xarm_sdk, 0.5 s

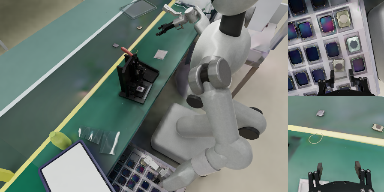R 457 -331 477, 78 20 -59, 25 -97 0, 71. L 5 494 100, 23 -5 -97, -19 -98 0, 32. Camera 9 662 1231, 28 -48 -83, -86 -50 0
right.set_servo_cartesian([457.0, -331.3, 477.0, -179.9, -53.8, 14.5])
right.set_gripper_position(850)
left.set_servo_cartesian([5.3, 493.6, 100.3, 179.9, -13.8, -10.8])
left.set_gripper_position(381)

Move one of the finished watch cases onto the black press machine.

left.set_servo_cartesian([-9.7, 500.2, 66.4, 180.2, -11.1, -11.9])
left.set_gripper_position(559)
